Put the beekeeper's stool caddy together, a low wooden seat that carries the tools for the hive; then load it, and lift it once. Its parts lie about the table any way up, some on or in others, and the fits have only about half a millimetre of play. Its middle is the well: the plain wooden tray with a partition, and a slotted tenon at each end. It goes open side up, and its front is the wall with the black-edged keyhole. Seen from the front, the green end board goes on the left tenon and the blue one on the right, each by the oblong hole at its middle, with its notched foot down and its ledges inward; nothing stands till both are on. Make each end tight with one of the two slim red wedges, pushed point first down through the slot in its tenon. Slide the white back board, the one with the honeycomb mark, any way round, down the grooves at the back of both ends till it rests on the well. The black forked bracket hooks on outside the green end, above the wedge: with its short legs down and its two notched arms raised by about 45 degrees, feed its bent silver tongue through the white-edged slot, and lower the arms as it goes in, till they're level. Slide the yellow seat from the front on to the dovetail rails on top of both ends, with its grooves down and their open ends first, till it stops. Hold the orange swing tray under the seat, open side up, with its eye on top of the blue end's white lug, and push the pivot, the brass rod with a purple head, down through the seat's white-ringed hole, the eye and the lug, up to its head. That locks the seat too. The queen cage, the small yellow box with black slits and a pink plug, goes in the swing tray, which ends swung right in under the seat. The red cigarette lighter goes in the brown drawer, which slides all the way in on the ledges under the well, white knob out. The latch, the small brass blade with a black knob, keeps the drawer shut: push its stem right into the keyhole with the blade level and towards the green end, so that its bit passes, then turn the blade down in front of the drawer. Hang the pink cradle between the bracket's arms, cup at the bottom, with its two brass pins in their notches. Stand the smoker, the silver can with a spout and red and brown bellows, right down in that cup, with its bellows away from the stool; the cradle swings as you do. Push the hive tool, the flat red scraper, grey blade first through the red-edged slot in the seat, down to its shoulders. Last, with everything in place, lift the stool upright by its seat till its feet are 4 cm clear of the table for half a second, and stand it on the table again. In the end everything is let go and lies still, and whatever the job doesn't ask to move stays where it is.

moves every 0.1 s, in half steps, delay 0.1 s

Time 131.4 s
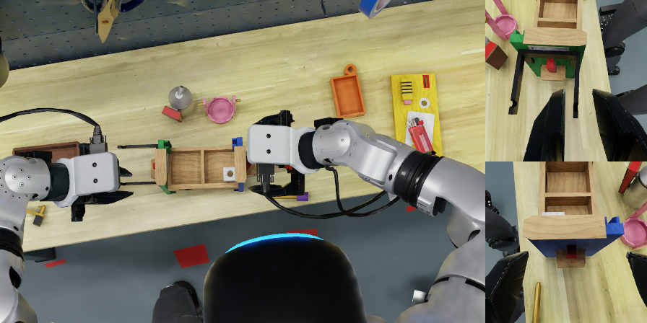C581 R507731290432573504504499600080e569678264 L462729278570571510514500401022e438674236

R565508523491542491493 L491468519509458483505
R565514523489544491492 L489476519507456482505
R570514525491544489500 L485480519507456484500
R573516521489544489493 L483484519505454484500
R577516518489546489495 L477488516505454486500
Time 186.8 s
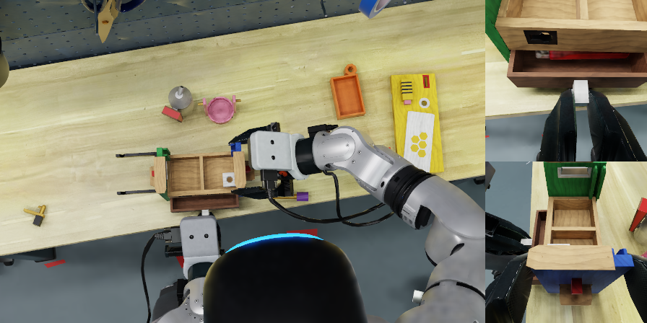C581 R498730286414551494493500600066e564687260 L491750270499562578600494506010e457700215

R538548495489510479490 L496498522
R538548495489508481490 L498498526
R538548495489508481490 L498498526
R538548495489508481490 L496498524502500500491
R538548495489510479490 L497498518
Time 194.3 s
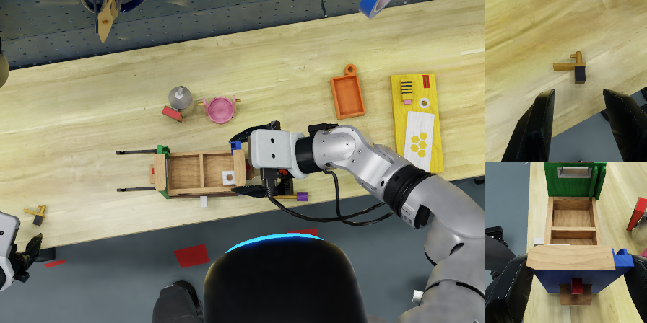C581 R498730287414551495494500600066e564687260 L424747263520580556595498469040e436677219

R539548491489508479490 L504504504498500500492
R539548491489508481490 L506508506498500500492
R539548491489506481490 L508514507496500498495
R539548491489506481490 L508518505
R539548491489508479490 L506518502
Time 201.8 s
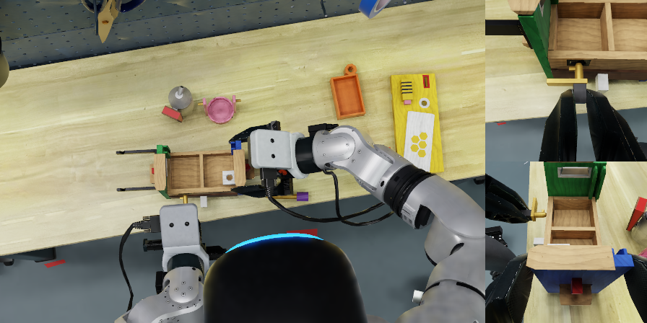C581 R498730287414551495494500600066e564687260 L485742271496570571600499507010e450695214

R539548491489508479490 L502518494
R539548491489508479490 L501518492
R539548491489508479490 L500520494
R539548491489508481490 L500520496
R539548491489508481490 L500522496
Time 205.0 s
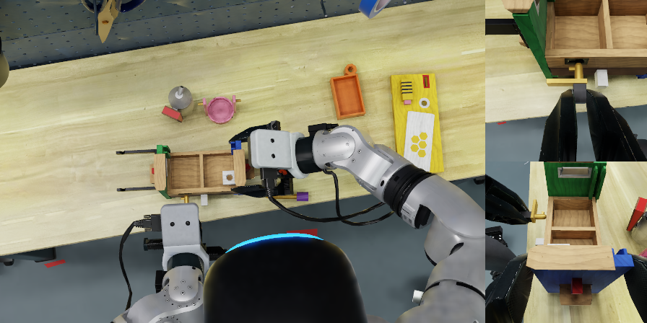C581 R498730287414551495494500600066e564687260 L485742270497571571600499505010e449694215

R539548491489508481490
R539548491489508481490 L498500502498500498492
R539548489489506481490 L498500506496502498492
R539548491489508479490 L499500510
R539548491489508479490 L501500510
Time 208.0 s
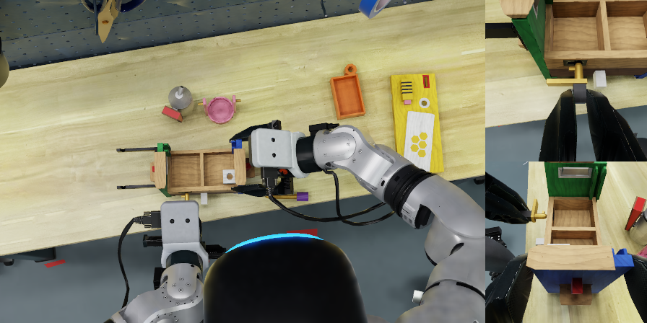C581 R498730287414551496495500600066e564687260 L485742271499571570600499503010e449694216

R537548487489506479490 L499500510
R539548487489504481490 L499502510
R539548487489504481490 L501502510
R539548487489504481490 L501502512
R537548487489506479490 L501500514
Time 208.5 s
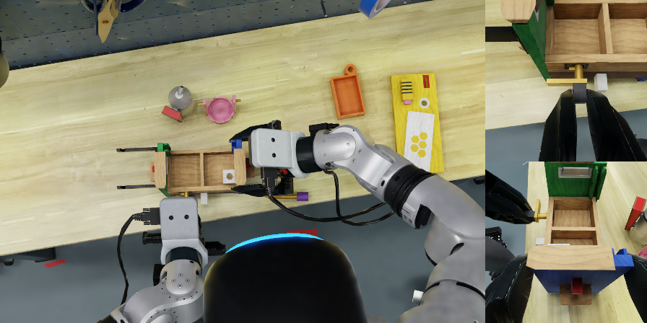C581 R498730287414551496495500600066e564687260 L485742272499572570600498504010e449694217

R537548487489506479490 L499500516
R537548487489506479490 L499500516
R539548487489504481490 L499500514
R539548487489504481490 L501500514
R539548487489504479490 L499500512
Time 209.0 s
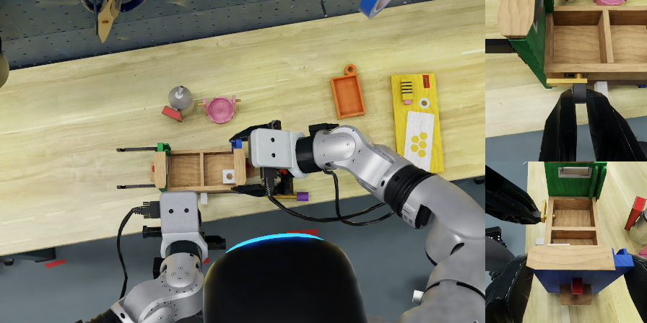C581 R498730287414551496495500600066e564687260 L485742274499572570600498503010e449695218

R537548487489506479490 L499500508
R537548487489506479490 L500500504
R539548487489506479490 L500500504
R539548487489504481490 L500500504
R539548487489504481490 L500500504
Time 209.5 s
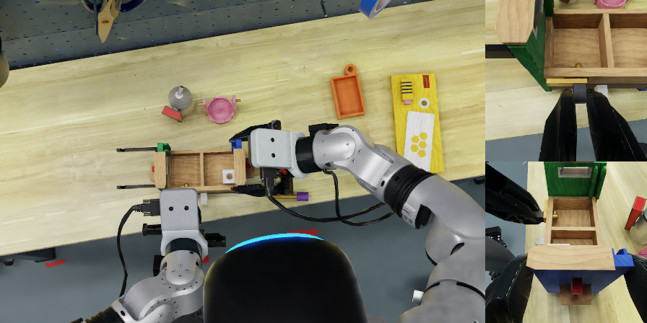C581 R498730287414551496495500600066e564687260 L485742275499572570600498504010e449695218

R539548487489506481490 L500500504
R537548487489506479490
R537548487489506479490
R537548487489506479490
R539548487489504481490
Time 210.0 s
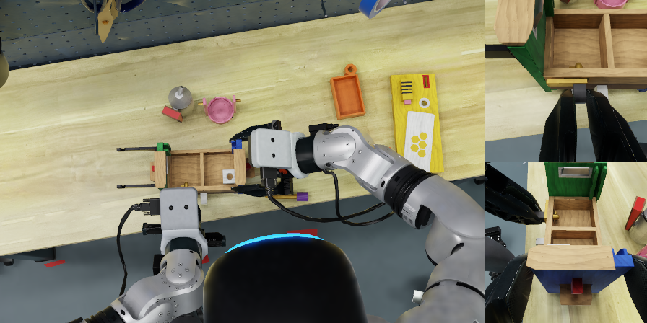C581 R498730287414551496495500600066e564687260 L485742275499572570600498504010e449695218

R539548487489504481490
R539548487489504481490 L500500502503500484491
R537548487489506479490 L500500500504502470491
R537548487489506479490 L500498500505498458491
R537548487489504479490 L500498500503496456491
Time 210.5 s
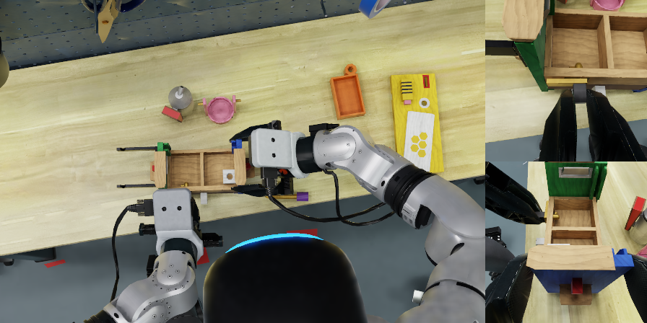C581 R498730287414551496495500600066e564687260 L485742275507571571599487503010e448693217

R539548487489504481490 L500498500501496454491
R539548487489504481490 L500500500501498454491
R537548487489506481490 L500500500501498454491
R537548489489506479490 L498500498501498454491
R537548487489504479490 L498500498499498456491
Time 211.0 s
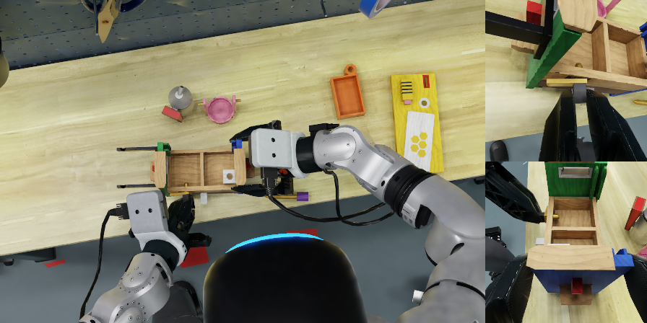C581 R498730287414551496495500600066e564687260 L485741275531562572588452504010e445690213

R537548487489504479490 L498500500499500456491
R537548487489504479490 L498500498499500456491
R539548487489504479490 L498500498501500454491
R537548487489504481490 L498500498501498454491
R537548487489506481490 L498500498499498454491
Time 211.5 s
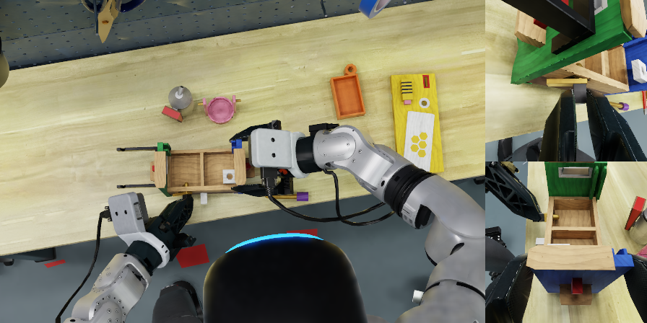C581 R498730287414551496495500600066e564687260 L484741275548550572569428504010e445690212

R537548489489506479490 L498500498499500454491
R537548487489506479490 L498502498499500454491
R537548487489506479490 L498502498499500454491
R537548487489504481490 L498502498499500456491e523524512
R539548487489504481490 L498502498498498472491e518518505
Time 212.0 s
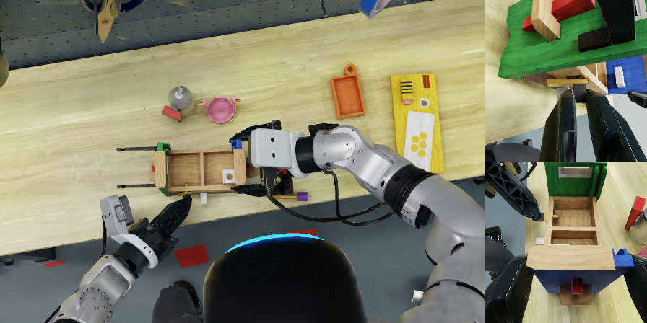C581 R498730287414551496495500600066e564687260 L484740275562530572541409503010e447692215

R539548487489504481490 L498502498499498486491
R537548487489506479490
R537548487489506479490
R537548487489506479490 L496502498
R537548487489504481490
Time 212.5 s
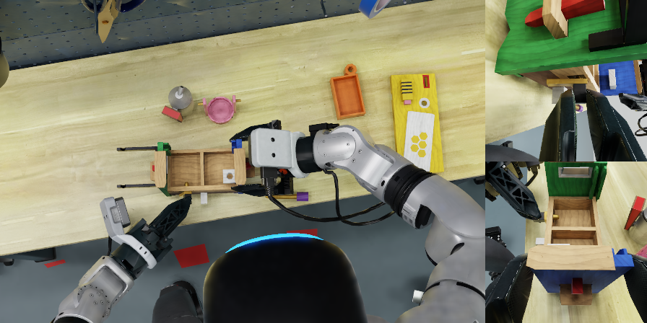C581 R498730287414551496495500600066e564687260 L484740275564523573531405503010e449694215

R537548487489504481490
R537548487489504481490
R537548487489506479490
R529536490491504485490 L498502500498500502514
R521528491493504487490 L498502500498500502512
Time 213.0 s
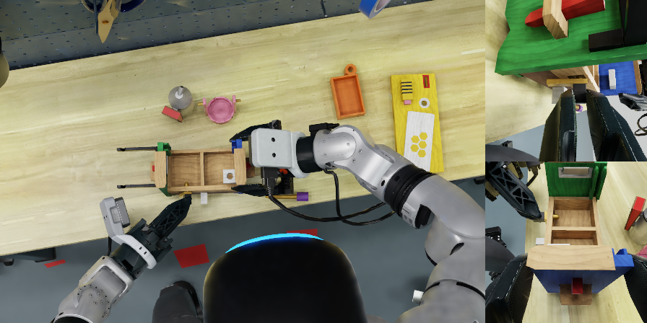C581 R498730287414551496495500600066e564687260 L484740275564523573531405503011e449694215

R517520493495502492490 L498500500500500502509
R512516495496502494490
R510514495496502496490
R508510497496500496490
R504506498498500498490
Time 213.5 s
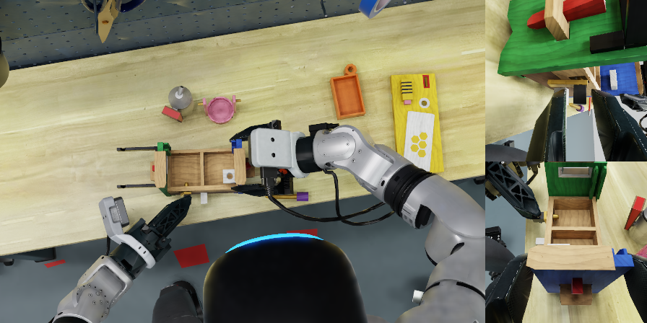C581 R498730287414551496495500600066e564687260 L483740275564524573532405503020e449694215

R500502498498500500490 Le509506493
R498498500500500502490 Le509506493
hold
hold
R498500500500500502515
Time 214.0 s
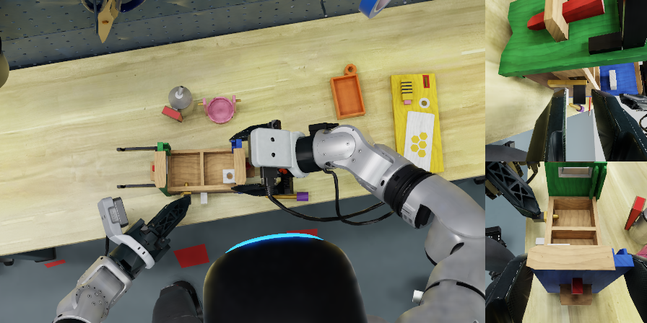C581 R498730287414551496495500600066e564687260 L483740275564524573532405503020e450695214

R498500500500500502515
R500500498500500500513
hold
hold
hold
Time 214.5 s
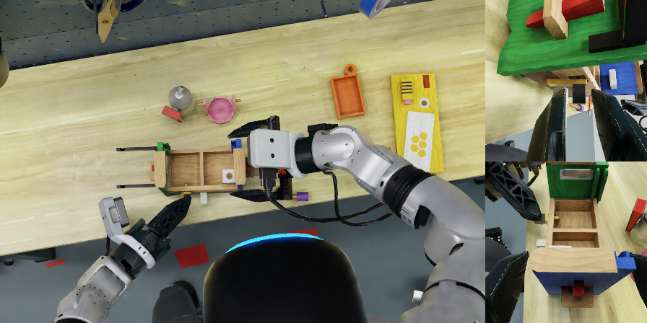C581 R497730287414551495495500600079e564687260 L483740275564524573532405503020e450695214

hold
hold
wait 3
R518488503 L487492485498502500500
R538478505 L474482470
R547478515498512500500 L470452470498512502507
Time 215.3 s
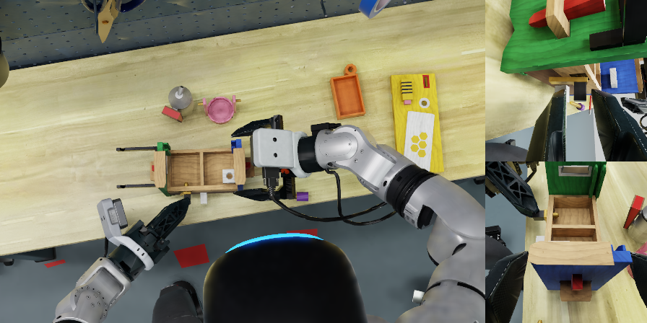C581 R500730288415552496495499600079e566686260 L482740273564526572533406504020e449693214

R538482523496524502500 L475428482500518504507
R528488526496526504500 L483428491500520504500
R530494534496532502493 L490426495497526508507
R533498540496538500493 L488424499495530512507e467448508
R541502547496546498492 L488426503495536518509e471448518
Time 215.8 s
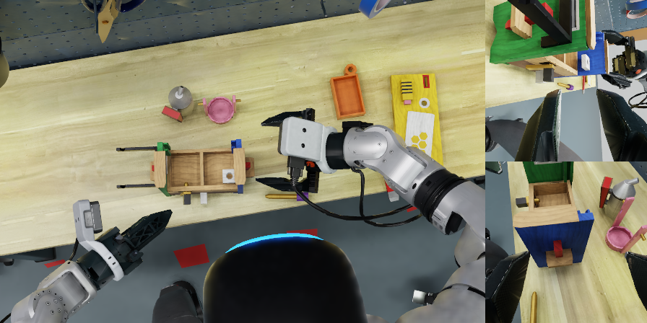C581 R509728292416553510512501599075e572684257 L477727269573532561539408501031e440682212

R543504547496546498495 L491434507497536520505
R547504545494546498493 L489448511496536528507
R551504546494546498495 L491456513496532528505
R555506544492546497493 L493468518496528528507
R555508540492546497495 L493478520498528530500e497492542
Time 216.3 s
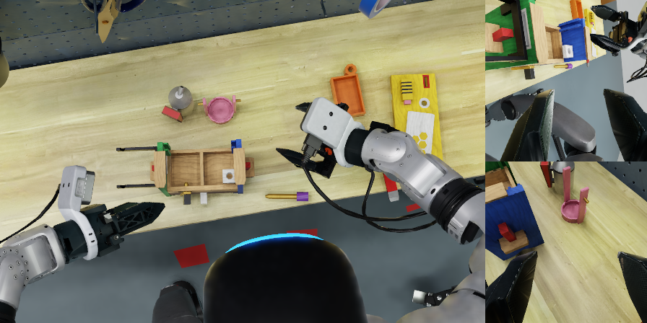C581 R519730302426557535544503590064e576683254 L475715271579548538555417491042e435672219

R559508538490546495492 L492490522498526534506e503504546
R562510535490546495494 L486500525497524538500
R564510533488546495492 L486506531499520540506
R566512529488546495495 L488516533499520540505
R568512527486546493493 L489524537499516542506
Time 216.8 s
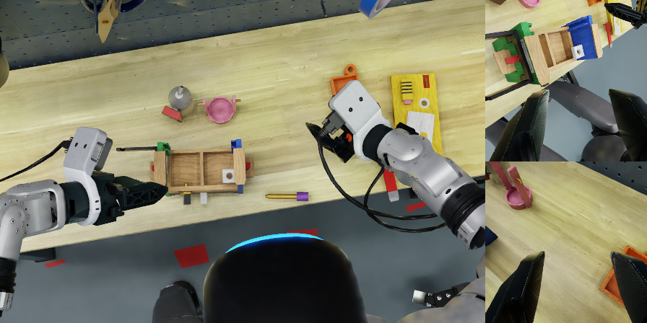C581 R531733309444564553571505570052e578682252 L475714277571567523571433477051e435672230

R571514523486546493495 L489528541501516544500
R573516519484544493500 L489532545501512544500
R577516518484544493500 L488534551505512544500
R577518514482544493500 L490538557507508545500
R578518510480544493500 L490540561509508547500
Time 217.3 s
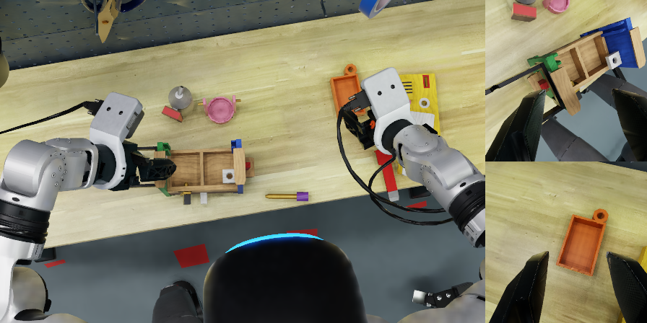C581 R546737314466572560590506544046e579682251 L475720286550585516584458465055e441674244

R576516505480542493500 L493540564509504543500
R566514505482536493500 L492536562509502539500
R552510504484528495500 L492528554510500533500e537492541
R542508503488522497500 L493520548510500525500
R530508498490518499500 L497516538507500517500
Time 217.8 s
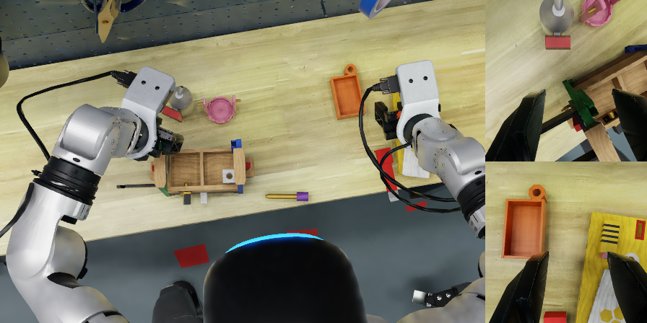C581 R560740315486581557598503519046e579681253 L476730297525595519590485459055e450676255

R524506500492514499500 L504514532505500512500
R518502501492512499500 L500506532507500511500
R516502501494510500500 L500502530507500509500
R514502499494510500500 L498498530507498509500
R514502501496508500500 L502498530508500507500
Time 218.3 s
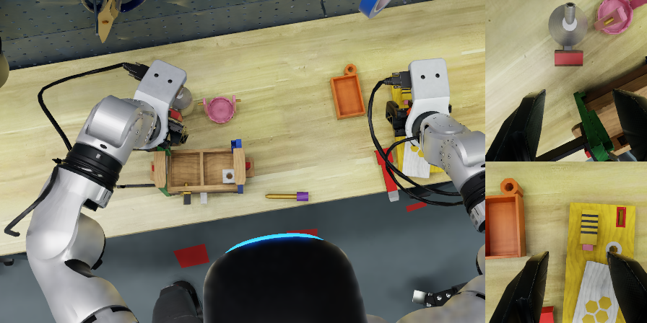C581 R564741315492585553599503510046e578681254 L477735301517597519590493458055e455676259

R512502501496508500500 L500498528508500507500
R512502501496508500500 L500496528508500507500
R508500501498506500500 L500492524508500505500
R504500502 L499488520506500502500
L499486516506500500500
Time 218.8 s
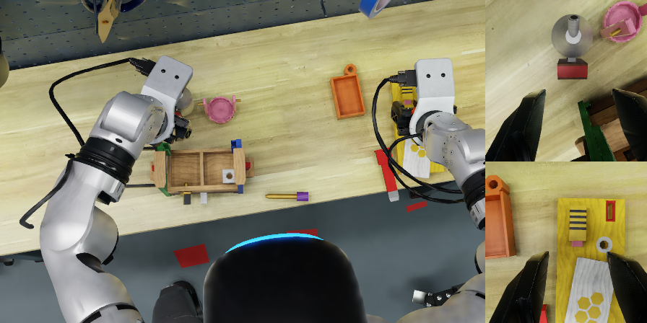C581 R567742315496586551600501506046e578681254 L477737303513597521591497458055e458677260

L499486516
L501484516506500500500
R502498504 L501486514
L501488512
L501492508
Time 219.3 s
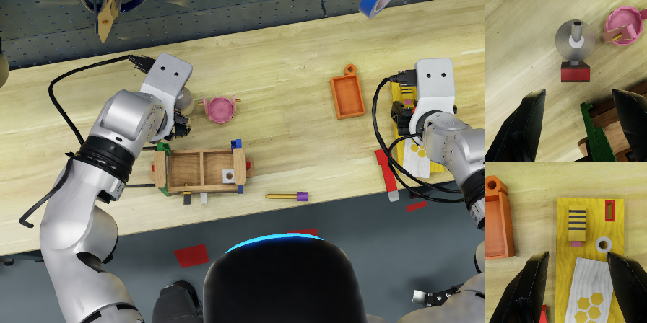C581 R567742315496586551600501505046e578681254 L477736304512597522591498458055e459676261

L500494506
hold
hold
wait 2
R500504502500500500495 L500506502
R500510506500500500495 L500512504
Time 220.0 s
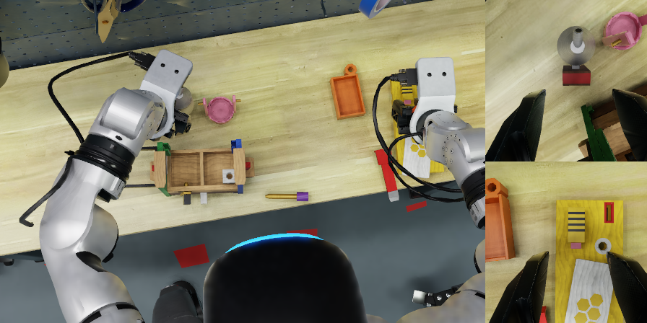C581 R567742315496586551600502505045e577681255 L477735305513597523591498458055e459676261

R501514508 L502516504
R504518506 L504518504
R508518507 L504516506
R506518506498498498500 L502518506
R506514502 L502514504
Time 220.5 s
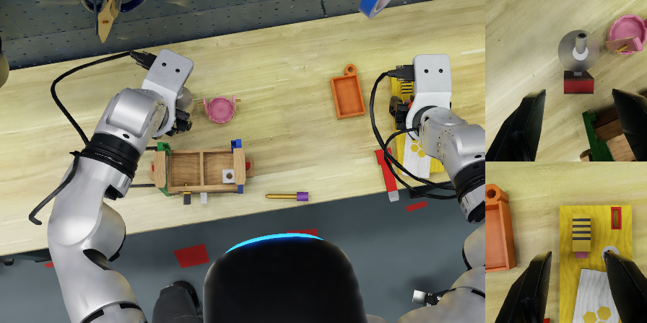C581 R566744318495586551600504504042e575682257 L478738306513596523591498458055e461677262

R506514502 L500514502500500500495
R506514502 L500514502500500500495
R504518504 L502516502
R506518504 L502520500
R506516502 L502516500
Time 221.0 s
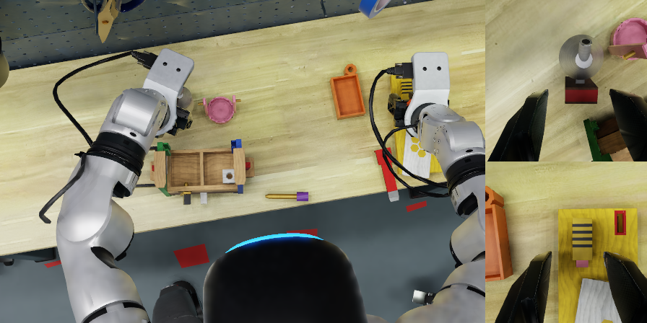C581 R566747319494586551600505504042e571683259 L478741307513596524591498459051e463678262

R508510501498498494500 L500510498
R508506499 L500506498
R504502498498498496460 L500504498500502502460
R502502496498498496460 L500504496498502502460
R502502496498496496473 L500504496498502502463
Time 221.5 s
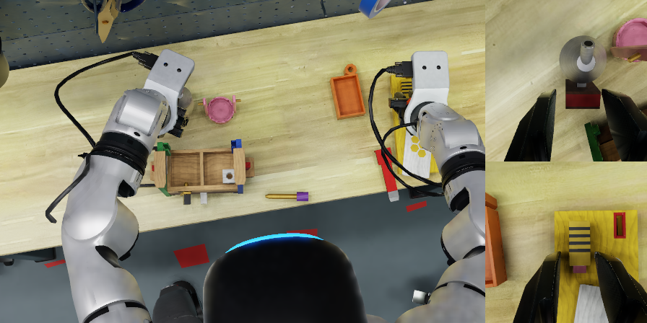C581 R566748320495586551600504503021e569683260 L478742308513596524591498459032e464678263

R502502496498496498485 L500502496498502502475
R504504496498498498485 L500502496500500502475
R506502498500500498485 L500502496500500500475
R506502498
L500502498
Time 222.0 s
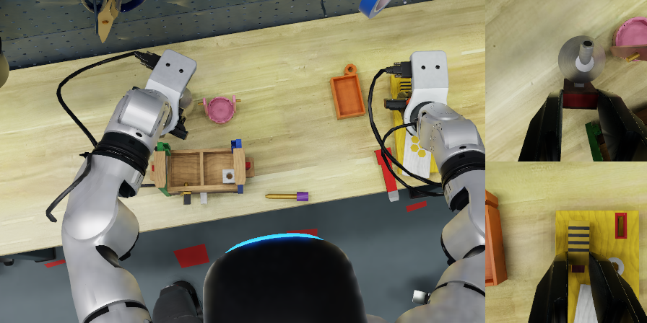C581 R566748320495586551600503504015e569683260 L478742308512596524591499458026e464678263

hold
hold
hold
hold
R496478500 L496478498
R490456501500498500490 L492454499500500502490
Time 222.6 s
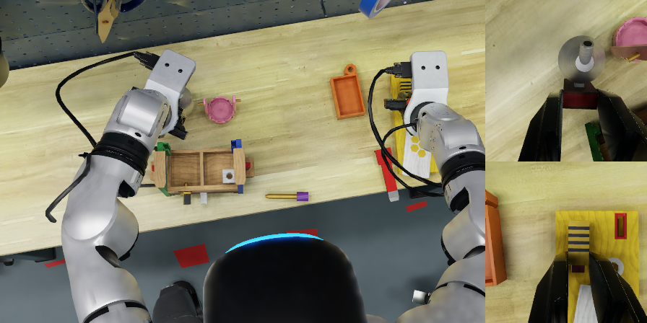C581 R567748320496586551600502505015e570683260 L478742307512596524591499458026e463678262

R458450503500494504490 L484430493
R425456509500490506490 L485418491502506500490
R415466506500488506490 L483414489504508500490
R421478506500488504490 L479420484504508498490
R419494506500488504490 L474422478504508498490
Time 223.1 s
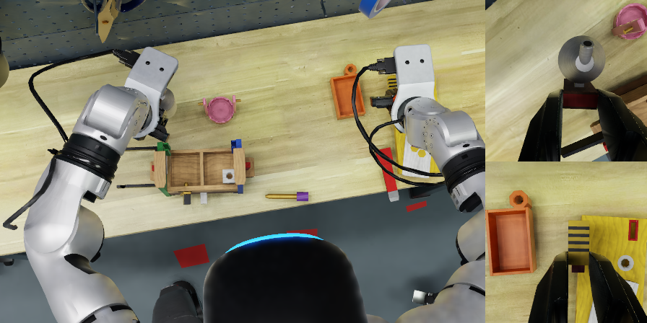C581 R557741319494587549599500512015e572681260 L471728303511597521590499457026e454672259

R419504506500488504490 L468422478504510498490
R442504504500492502490 L483440485504508498490
R464508505 L477448480504510498490
R473512508502496500490 L468450474504510496490
R471518508 L448444466506510500490
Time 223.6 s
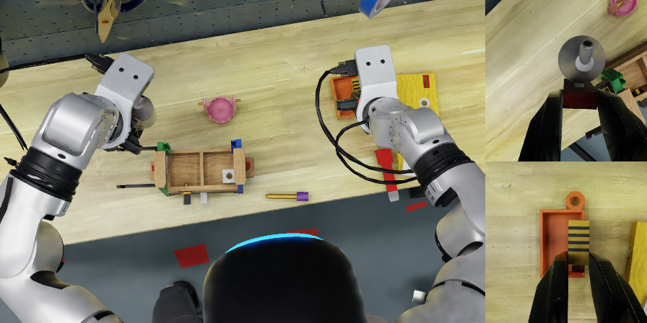C581 R546744319491588547599501517015e567683261 L464718297513597520588498453026e446666254

R477510508 L470458478506510500490
R483500509 L466474477506510500490
R489492511 L456484471506512498490e473464452
R487492509 L435488461506510500490e469462436
R487492509 L458494473504510500490
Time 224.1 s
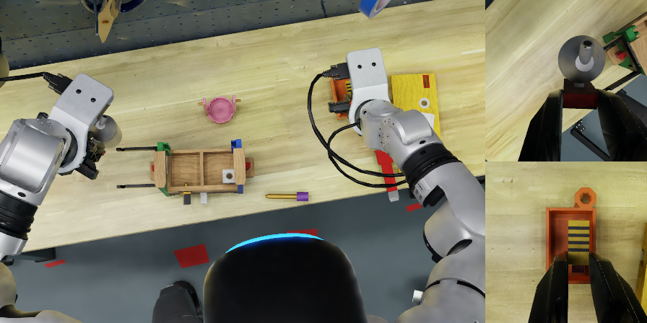C581 R545746319492588547598500517015e565684262 L453712288514597520586498449026e438658244

R485492509 L465510479504512500490
R490494505 L458526475504512500490
R494496504 L442536466504510502490
R498496504 L459522481508508501490
R498498502 L463528487508508501490
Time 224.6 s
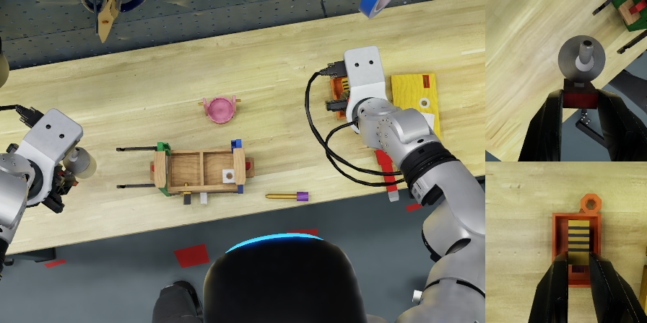C581 R544746319491587548598501518015e564684262 L444717279516597518582497443026e434656234

L459540485506508502490
L448552476506508502490
L457534485506506502490
L465534491506504502490
L470536496506504504490
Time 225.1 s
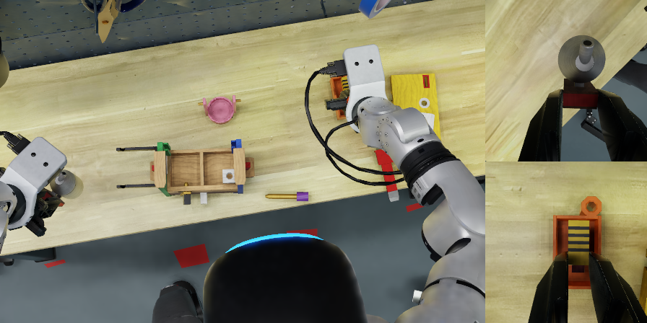C581 R543745320490587548598501518015e564684262 L436727274519597518579496439026e434658231

L473542492
L474534496504502504490
L476524498
L480520499
L484518499
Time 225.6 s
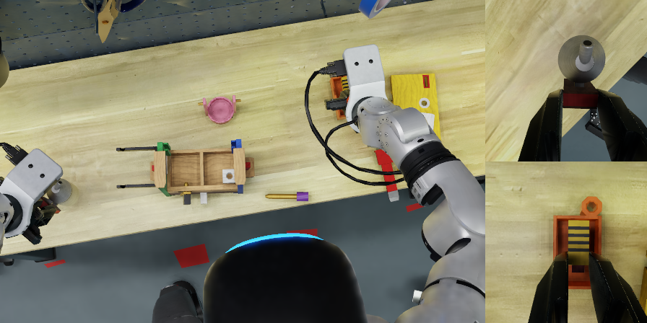C581 R543745320490587548598501518015e564684262 L433735271519596519578497438026e434662232

L488516501
L488514501
L488514501
L488516499
L488512501
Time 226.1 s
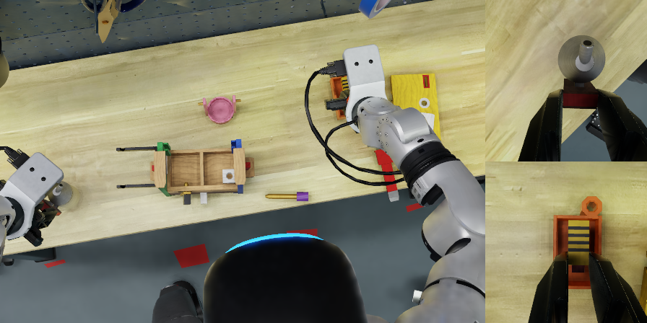C581 R543745320490587548598501518015e564684262 L433739271519596519578497437026e434664233

L488504501
L488500501
L490498499
L490498499
L490498499
L492498499
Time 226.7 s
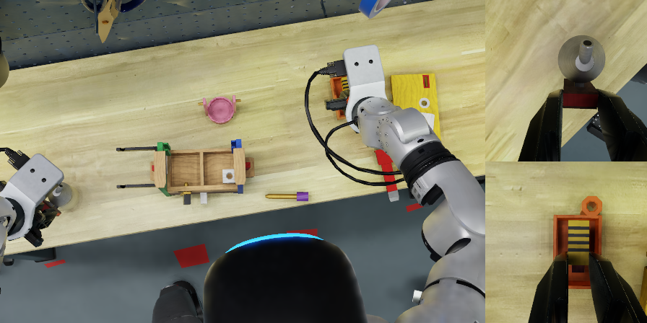C581 R543745320490587548598501518015e564684262 L432740271518596519578497437026e434665233

L492498501
L496498502
hold
hold
hold
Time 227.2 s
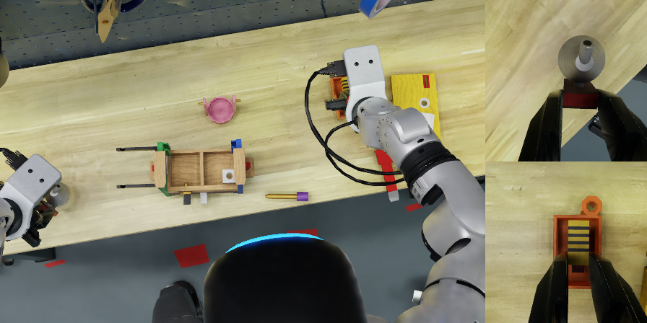C581 R543745320490587548598501518015e564684262 L431740271517597520578499438026e434665233

R500506500 L500502500
R500512500 L498506500
R502516500498500500490 L498510500
R504512502 L500508500
R504510502 L504508500
R504512502 L502508498
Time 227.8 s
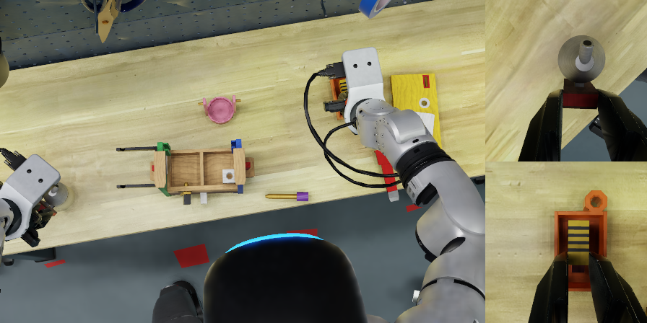C581 R543748319490588547598502518015e562685263 L430741271517597520578499438026e435666233

R504510502 L502506498
R504508504 L504508498
R502506504 L504508500
R500504502 L504508500
L502506498
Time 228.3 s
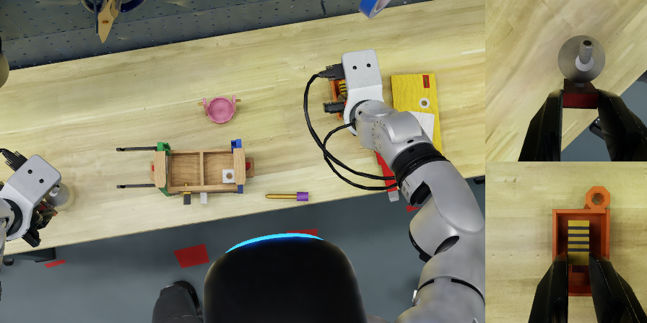C581 R543750319490588547598502517015e561685263 L430742271517596520578499438026e435667233

R502498502 L504504498
L504504498
L504504498
R504500502
R504498502
hold
